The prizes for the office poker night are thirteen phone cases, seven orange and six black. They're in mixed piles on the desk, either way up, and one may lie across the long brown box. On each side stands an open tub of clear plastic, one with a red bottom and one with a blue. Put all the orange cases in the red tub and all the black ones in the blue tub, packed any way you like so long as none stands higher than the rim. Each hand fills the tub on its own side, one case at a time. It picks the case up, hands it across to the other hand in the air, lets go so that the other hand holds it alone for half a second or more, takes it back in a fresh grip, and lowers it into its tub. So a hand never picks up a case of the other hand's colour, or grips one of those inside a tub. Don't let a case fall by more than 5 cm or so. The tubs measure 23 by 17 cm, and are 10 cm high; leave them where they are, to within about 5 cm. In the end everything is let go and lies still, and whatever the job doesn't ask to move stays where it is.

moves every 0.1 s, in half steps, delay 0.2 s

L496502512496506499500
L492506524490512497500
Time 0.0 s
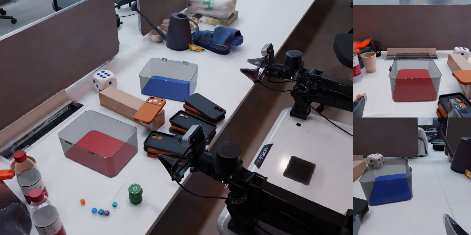C540 R566676550412506546547503588088 L489669423415496553553500585089

L490502543484524498500
L488494556481530498500
L486494562478534499500
L486494562477534500500
L486496562477536500500
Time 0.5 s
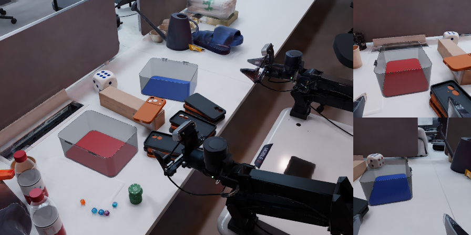C540 R566676550412506546547503588088 L486674433426512566567506574089

L486498562478536499500
L485502561478536499500
L486506559477534498500
L487510560475534496500
L490510560474536495500
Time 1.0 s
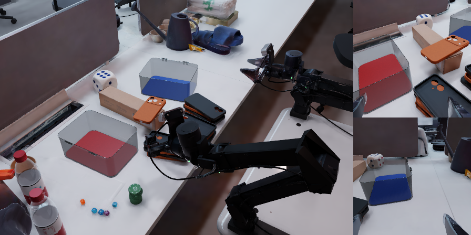C540 R566676550412506546547503588088 L481676449449532580586515549089

L490512560475536494500
L491514558475536494500
L492516557475536494500
L492514557475536494500
L494514558475536494500
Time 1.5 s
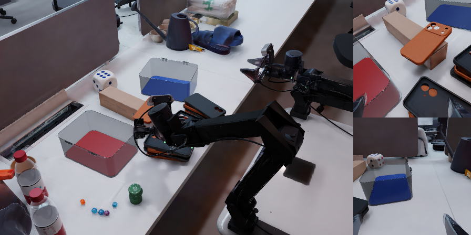C540 R566676550412506546547503588088 L476679463473551582596517521089

L495516556474536491500
L495516554474538491500
L496516552474538491500
L499516552474536491500
L500516553476536489500
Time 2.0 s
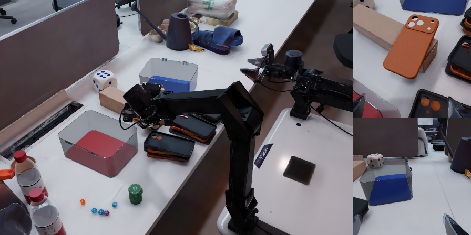C540 R566676550412506546547503588088 L472682476495567574599513495089

L500514543478532489500
L503512532480528490500
L505510526483524492500
L504510525485522494500
L503516520486518495500
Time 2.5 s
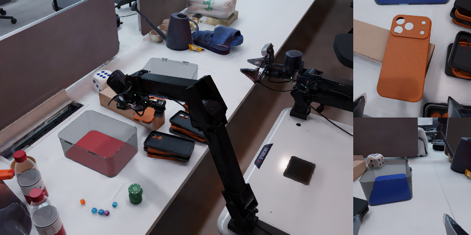C540 R566676550412506546547503588088 L469685487515578561596504471089

L505518514488514493500
L508512506492510494500
L509508502495508496500
L506508502497506498500
L505504504
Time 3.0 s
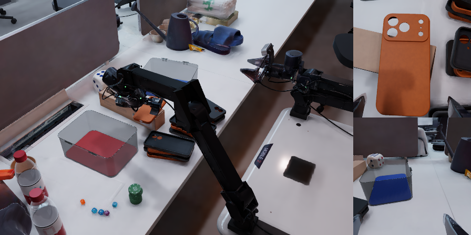C540 R566676550412506546547503588088 L468689491523582553592499462089

L506506502
L506508502
L506506502
L506510502
L504512501
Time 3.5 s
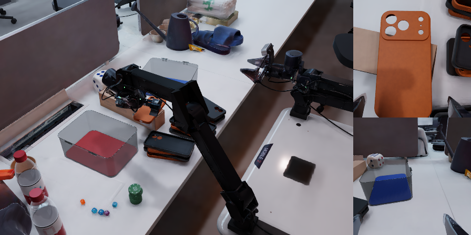C540 R566676550412506546547503588088 L468692492524582552592498461089

L504506501
L504500501
L504498501
L506498499
L506498499
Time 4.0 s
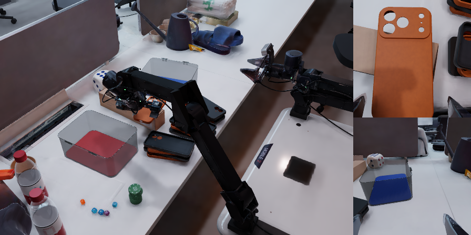C540 R566676550412506546547503588088 L468693492524582552592498461089

L504498501
L504496501
L504496501
L504496501
L504496501
L504496501
L504496501
L504496501
L502500504
L498504506
L495510506
L495512506502500497500
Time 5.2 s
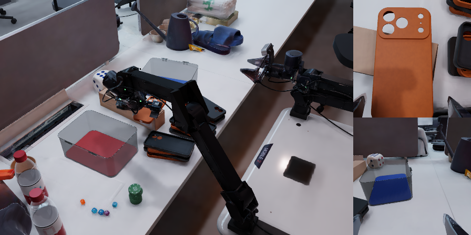C540 R566676550412506546547503588088 L468694492524582552592498461089

L498508506
L499502504
L499498502
hold
hold
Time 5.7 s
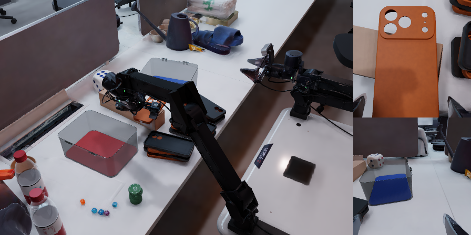C540 R566676550412506546547503588088 L468695493524582552592498461089

L499506502
L499510502
L499510502
L500512500
L500516500
L499510502
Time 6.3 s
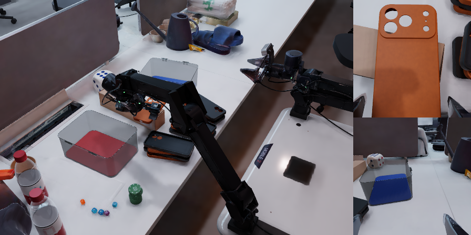C540 R566676550412506546547503588088 L468697493525581552592497461089

L499504502
L499500502
hold
hold
R488498493494498495500 L500500500501500498472
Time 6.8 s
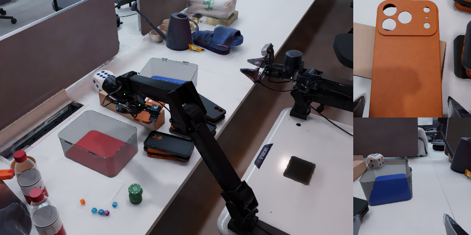C540 R566676550412506546547503588088 L467698493525581553592498461089

R475496484487494490500 L500502500500500497472
R462486477483494490500 L500484500498500499485
R455480476478494489500 L500470500500500500487
R451480476475494486500 L508450496501492496487
R450482473474492485500 L516440495503486490487
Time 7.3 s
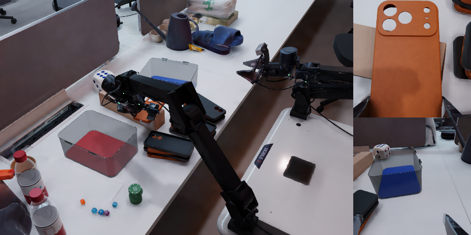C540 R560677545410520539541508591088 L467695494525581553592497461075

R452488471472492484500 L528448496505474484490
R452492471470492483500 L536466499508466479490
R451492468472492481500 L536482502510462477490
R451492466472490481500 L534484505511460478490
R451492466472490481500 L531478506511460478490
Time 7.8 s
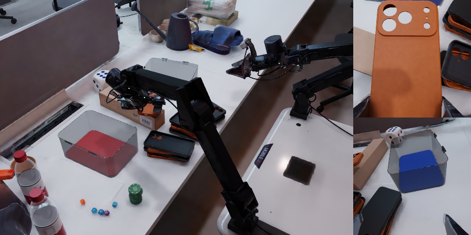C540 R546674537413543523536523590088 L475689491524577560597484482075

R452492464470488483500 L531478506511460478490
R452492464470488483500 L530480503511460478490
R452492461472488481500 L530480503511460478490
R452492461472488481500 L529480504510460480490
R453492462472488481500 L526482505510458480490
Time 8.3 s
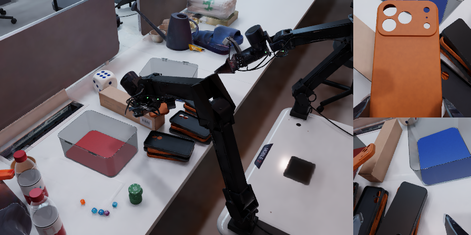C540 R535672530418557506532537587088 L483687490517570569595469508075

R453492462471488478500 L526484502510458480490
R454492461471488478500 L524482501510458480490
R454492461470488480500 L523482502509458482490
R457494460470488480500 L523482502509458482490
R457492460473488480500 L524484501510458480490
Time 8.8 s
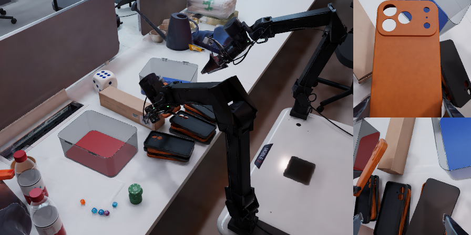C540 R522670521429568485532551580088 L492684489507565576581452533075

R457492460473488480500 L523484500510458480490
R465492464474488481500 L520484500509458482490
R471494468478490483500 L517484500510458483490
R476494472481490486460 L513486500509464484490
R478494473482492487460 L509486502508470489490
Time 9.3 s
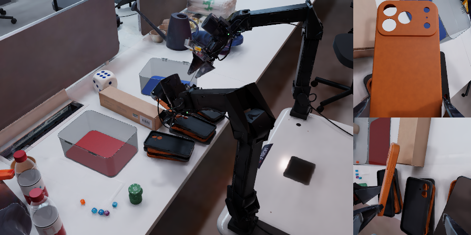C540 R511668514441572465534562571088 L500683489494561579559439552075

R481494476484492488471 L506486502506474492490
R484492478486494489491 L504488501506478492490
R494494485490496493500 L500490500505484496490
R498496486492496494500 L500490500505484496490
R495494486491496496500 L504488501506482495490
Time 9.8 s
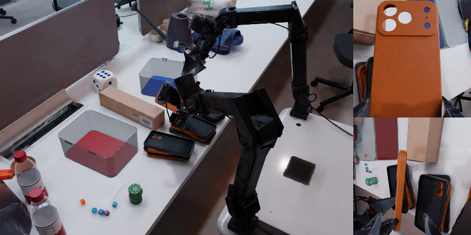C540 R505667510448573455536567565045 L504682488486560578543432560075

R496496489492496497500 L502490501507486498490
R496496489494496495500 L497490500506488499490
R494494488494496495500 L497490500504486498490
R498494489494496495500 L499490502504488498490
R497496488494496495500 L496492502504492501490
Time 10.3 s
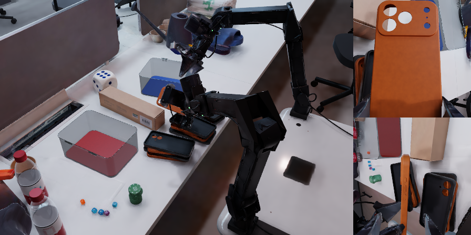C540 R503667509451572451536568563045 L506681488483560578536430561075

R495494486492496494500 L492494501503494502490
R498496489494498495500 L492492501502496504490
R503498492 L492492501502496504490
R505496494 L492492501502496504490
R504496495 L492492501502496504490
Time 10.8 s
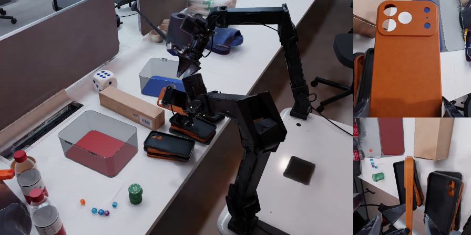C540 R501667507453571448537569562045 L507681488482560578534429562075

R504496495 L493492502502496504490
R505496494 L493492502503496502490
R504496495 L493492502
R504496495 L493492502
R505496494 L493492502
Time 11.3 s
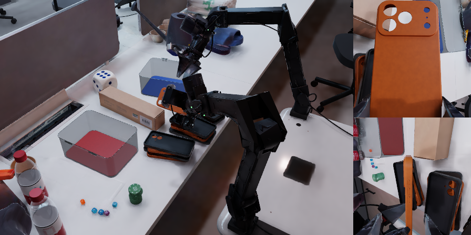C540 R501667507453572448538569562045 L506681488481560578534430562075

R504496495 L495492504
R504496495 L495492504
R504496495 L496494502
R504496495 L497496500
R504496495
R504498495
R502498497
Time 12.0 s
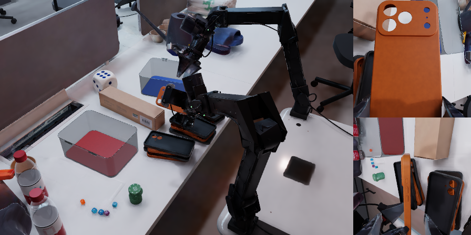C540 R501666507454571447538570561045 L506680488480559579534429562075

hold
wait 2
R494510491500500500488
R486524482500498500488
R481532478501500498494
R480534483
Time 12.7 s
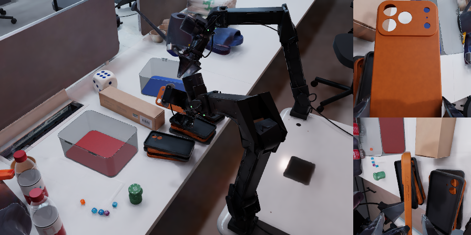C540 R501667505454571447537570561034 L506680488480559579534429562075

R481530488
R482528491
R488520496
R491514496
R490514497
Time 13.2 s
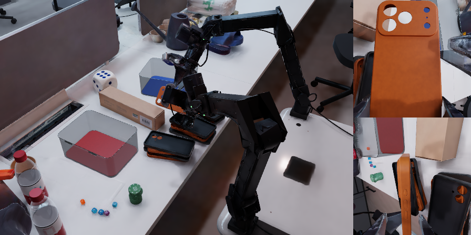C540 R497674501455571446538570561034 L506680488480559579534429562075

R491518496
R491518496
R493512500
R491512498
R491514498
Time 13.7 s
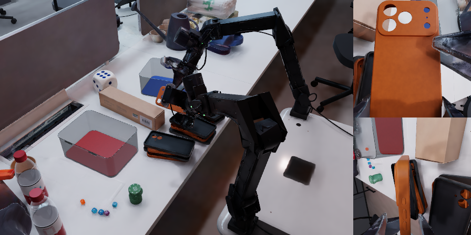C540 R496676499455571446538570561034 L506680488480559579534429562075

R493514500503500500466
R496510502503500500466
R498504503503502500481
R498502503502502501490
R498502503502502501490
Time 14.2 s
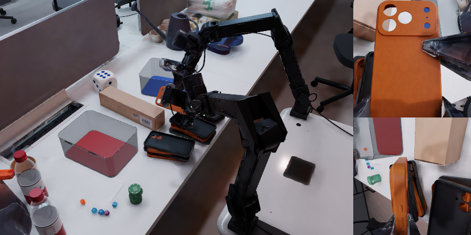C540 R495678498456572446538569561010 L506680488480559579534429562075

R498500503502500501490
R498500506 L502498501500500500515
R500498507 L503498500500500500515
R500498507 L503500500500500500510
R499498504
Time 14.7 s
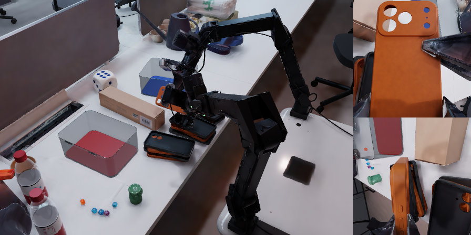C540 R495677499456572446538569561010 L506680488480558579534429561087

R498500503
R498500503
R498498503
R498500503
R498500503
R499500504
R499500504
R498500503
R498500503
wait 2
R499500504
hold
L495502504500504497500
L490502507500506493500
L486502512500508490500
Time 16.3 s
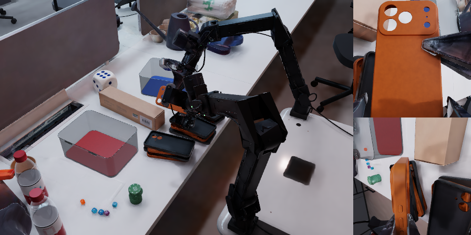C540 R495677499456572446538569561010 L506680488480558579533429561087

L485500516500510490500
L489500514500508493500
L493500510500508493500
L496498505501506496474
L500498503501504498474
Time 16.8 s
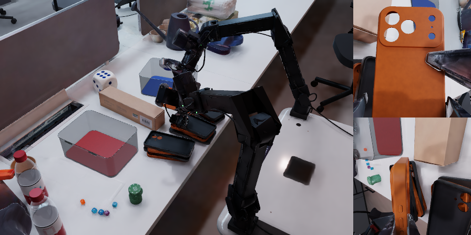C540 R495677499455572447538569561010 L502681491488560579531426560087

L500500500500502500485
L499502502499502502487
L499500502499502502487
L500500500499502502487
R500500500502500501540
R500500500502500501540
R500498500500502500530
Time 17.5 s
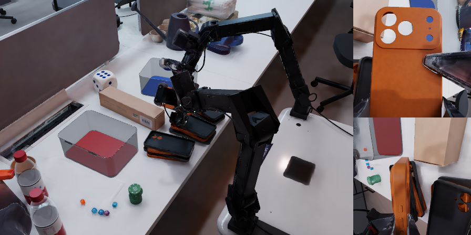C540 R495678499455572447538569562029 L502681491490560579530426560075

R500496500500500500510
R512480511500500500540 L479498494495500504490
R524464525500500500539 L461498486489500504490
R534448535500500500524 L456498479486500505490
R538440539497500500506 L466502479486502505490
